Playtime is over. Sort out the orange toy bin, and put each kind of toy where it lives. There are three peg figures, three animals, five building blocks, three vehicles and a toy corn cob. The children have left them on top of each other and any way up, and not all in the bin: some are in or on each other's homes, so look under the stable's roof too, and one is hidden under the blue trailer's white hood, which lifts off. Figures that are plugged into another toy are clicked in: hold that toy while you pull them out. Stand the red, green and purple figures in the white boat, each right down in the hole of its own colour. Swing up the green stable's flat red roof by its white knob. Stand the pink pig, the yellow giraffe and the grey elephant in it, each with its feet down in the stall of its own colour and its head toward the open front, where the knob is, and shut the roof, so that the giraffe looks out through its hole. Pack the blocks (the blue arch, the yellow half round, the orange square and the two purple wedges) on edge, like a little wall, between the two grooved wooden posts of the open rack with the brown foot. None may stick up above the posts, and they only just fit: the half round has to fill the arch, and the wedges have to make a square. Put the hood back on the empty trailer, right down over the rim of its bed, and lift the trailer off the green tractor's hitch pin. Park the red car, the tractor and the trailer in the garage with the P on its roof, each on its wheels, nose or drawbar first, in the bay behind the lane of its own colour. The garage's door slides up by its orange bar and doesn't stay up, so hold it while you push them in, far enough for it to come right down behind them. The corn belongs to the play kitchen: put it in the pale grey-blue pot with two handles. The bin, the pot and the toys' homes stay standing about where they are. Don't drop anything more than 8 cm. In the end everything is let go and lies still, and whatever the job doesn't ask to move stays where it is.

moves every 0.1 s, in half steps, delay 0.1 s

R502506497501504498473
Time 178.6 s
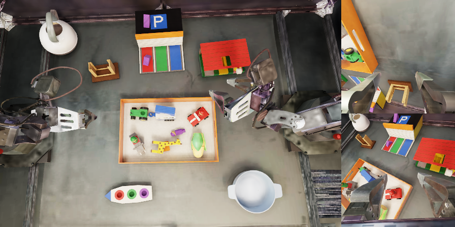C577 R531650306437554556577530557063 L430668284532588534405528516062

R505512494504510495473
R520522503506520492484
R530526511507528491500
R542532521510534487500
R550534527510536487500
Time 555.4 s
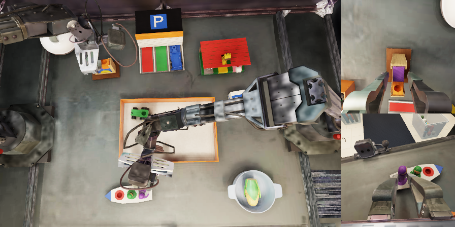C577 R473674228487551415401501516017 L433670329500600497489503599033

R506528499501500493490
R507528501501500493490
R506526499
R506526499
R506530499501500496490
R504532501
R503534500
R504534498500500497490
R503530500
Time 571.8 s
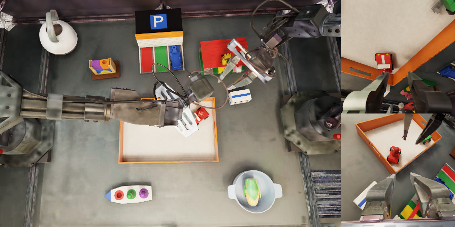C577 R533662310440559446423473557030 L506669289535590524447499585033

R506504502 L522490492504498495500
R504504501 L522490492502498494500
R504502501 L521488493
R504502501 L519488495
R506504502 L518490494504500495500
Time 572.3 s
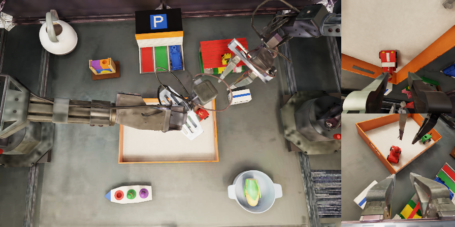C577 R533662310440559446423473557030 L509669288536590525445499584033

R504504501 L518490494504498495500
R504504501 L519490492
R503502500 L518488494
R501504498 L518488497502500494500
R501504498 L518488497502500494500
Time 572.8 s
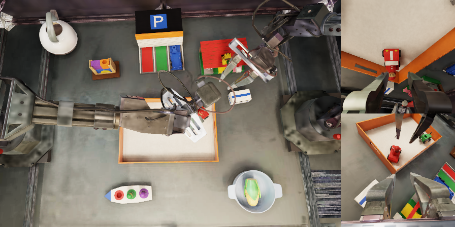C577 R533662310439559446423473558030 L511669287537589527444498583033

L519488495
R501504498 L519488492501500496500
R501504498 L519486492
L517488495
L512488497
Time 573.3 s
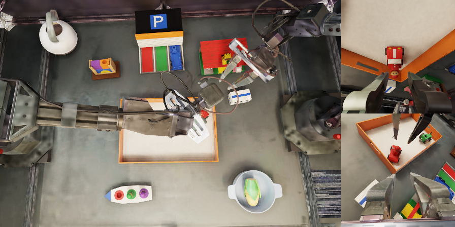C577 R534662310440559446423474558030 L513669286537589527444498583033

L508488499
L507488498
L508486499
L507488498
L504492498
L503496500
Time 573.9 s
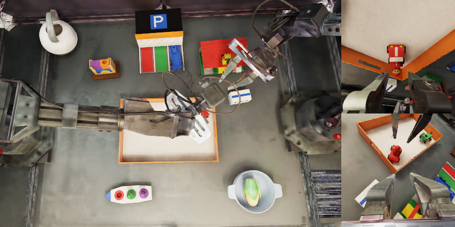C577 R534662310440559446423474558030 L514668286538588527444499583033

L503494500
hold
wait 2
L499504502501498498500
L499510504
L502520504
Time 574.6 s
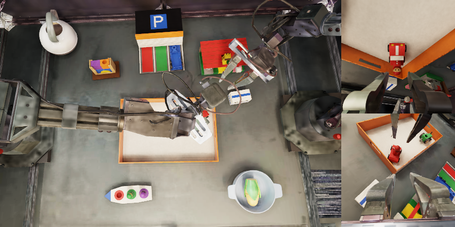C577 R534662310440559446423474558030 L515668286539588528443499582033

L502524504
L501530506
L502530507
L501526508
L504520508
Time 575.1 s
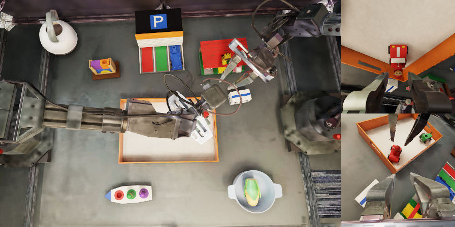C577 R534662310440559446423474558030 L516671286540588528444499583033

L504518508
L503518510
L504518511
L503518512
L503516512
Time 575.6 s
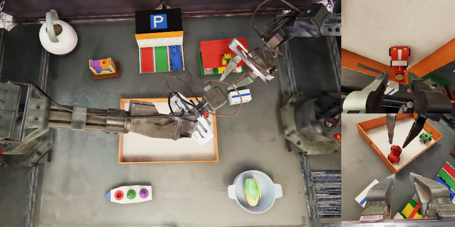C577 R534662310440558446423474558030 L517673286540588528444499583033

L503518515
L502518517
L500516516
L502516517
L503516518
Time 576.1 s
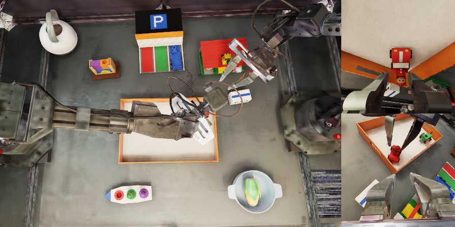C577 R534662310440558446423474558030 L518675286540588528444499583033

L505516517
L505514519
L502512517
L499510514
L498508516
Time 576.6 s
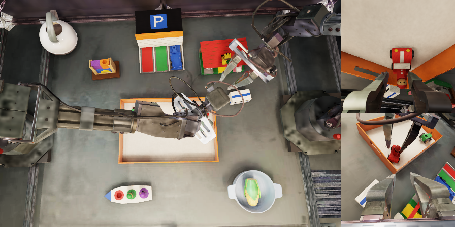C577 R534662310440558446423474558030 L519676287540588528444499583033

L497508513
L499508514
L498506512
L499504507498500499476
L499502502498502499476
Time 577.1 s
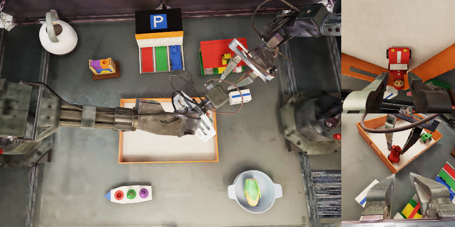C577 R534662310440558446423474558030 L519677288539588528443499582028

L497500500500502500487
L494502501499500502492
L494502498500500503492
L496500499499500502493
L496500502
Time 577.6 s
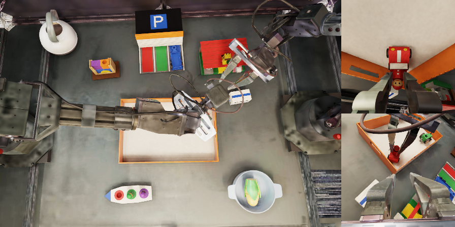C577 R534662310440558446423474558030 L520677288540588527444500583017

hold
hold
hold
L502496501
L504490501
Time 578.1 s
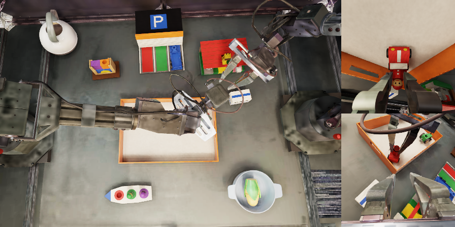C577 R534662310440558446423474558030 L520677288540588527444500583017

R491498498499502502526 L498484496
R481496495497502500526 L493474492
R475494490496500499515 L490466487501498498490
R473494492 L492462484
R469492491498500499500 L491464480
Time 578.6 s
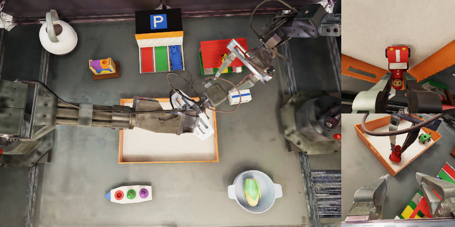C577 R532662310439558445423475559055 L517676289537589528442498582017

R467490489497500498500 L487466474499498494490
R464490487496500499500 L484468469
R464490487496500499500 L482466471
R464490487496500499500 L483468473501498496490
R462488487496500499500 L483468473
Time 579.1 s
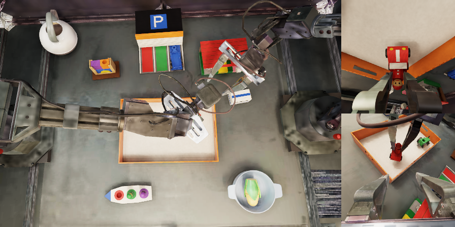C577 R526661307440557444423478560055 L512671286536589528440499580017

R463488489496500499500 L483472473
R464488487496500499500 L482474475500500497490
R464488487496500499500 L480474474500498497490
R463488486496502499500 L479474475
R461488484496500499500 L479476475
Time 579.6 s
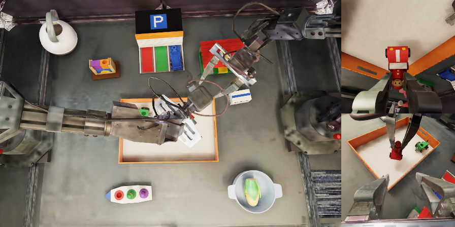C577 R520660305440556442423482561055 L506668283535589529438499579017

R461488484496500499500 L479476475501498496490
R460486486496500499500 L479476475
R463486486496500499500 L477478474
R467488487 L482480478501500498490
R467488487496500499500 L481482479
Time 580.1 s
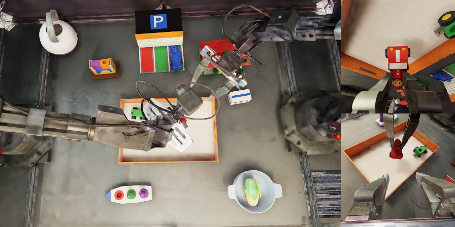C577 R514658302441555441423485562055 L500664280535589530437499578017

R464486487 L478482480500498497490
R463484486496502499500 L475482480
R461484484 L475484480502498497490
R461484484496500499500 L475484480
R460484483 L473486479
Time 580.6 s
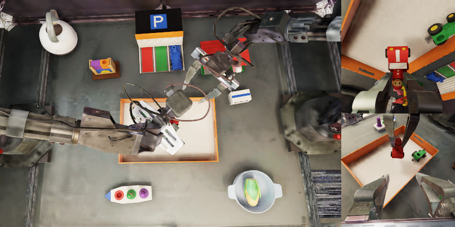C577 R508657300442554440424489564055 L494662278534589531435499576017

R461486484496500499500 L473486479500500497490
R466486485 L480488484
R466484485496500502500 L480488484500498497490
R463484486494500501500 L477490484
R461482484 L474490484501498498490
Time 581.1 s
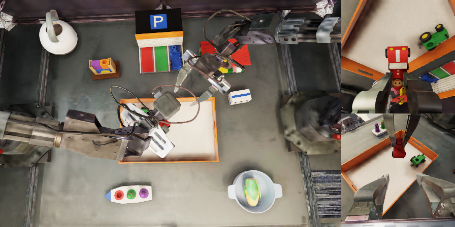C577 R502656298443553438424493564055 L488660276534589531433499574017

R460482483496500499500 L472490483
R459480480 L472490483
R459480480496502502500 L472492483502500497490
R461480482494502501500 L471494485
R468484485 L480494487501500498490
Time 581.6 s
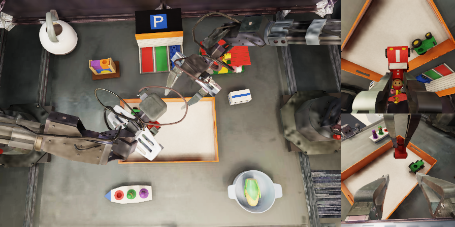C577 R495655295443552436424497565055 L481658275534588532431500573017

R466484485 L484496488
R464484481498500503500 L485496490503498500490
R461484479496500502500 L483498489
R462484477 L483500486
R464484481497500500500 L484498488
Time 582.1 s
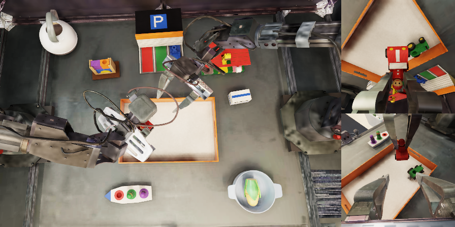C577 R489654292443551435425500566055 L476656274533588534430499571017

R467484481497500500500 L485498490501500498490
R474484487 L492500491
R477488484 L496502492
R479492481 L499504492
R479494481 L499502492
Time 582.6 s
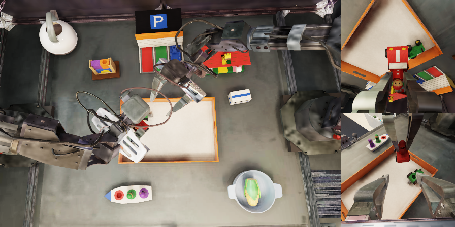C577 R485654290444551435425502566055 L473656274534588534430499571017

R481492479 L499502492
R479490481499500504500 L499504492
R481490482 L502502491
R481490485 L502502491
R484488488 L503502492
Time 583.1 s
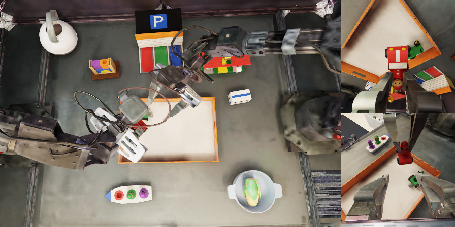C577 R483656287444550435425503566055 L472656274534588534430500571017

R484488488 L503504492
R484488488 L503504492
R484488488 L501504496
R483488486 L501504498
R483490486 L501504498
